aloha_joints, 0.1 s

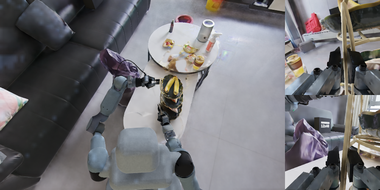R joints -102 71 26 141 3 -2 3, 406 -148 168, 97 23 11, 22 -97 13, 9. L joints 9 -74 8 -79 -37 11 60, 521 -181 295, -5 -100 4, -97 4 -24, 9. Camera -83 -26 1213, 48 -1 -87, -5 -100 -2
[0.149, -1.288, 0.132, -1.371, -0.641, 0.195, 1.041, 0.09, -1.780, 1.242, 0.454, 2.462, 0.052, -0.028, 0.047, 0.09]

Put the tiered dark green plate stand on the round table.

[0.142, -1.292, 0.133, -1.375, -0.637, 0.209, 1.040, 0.00, -1.779, 1.242, 0.459, 2.465, 0.059, -0.019, 0.045, 0.00]
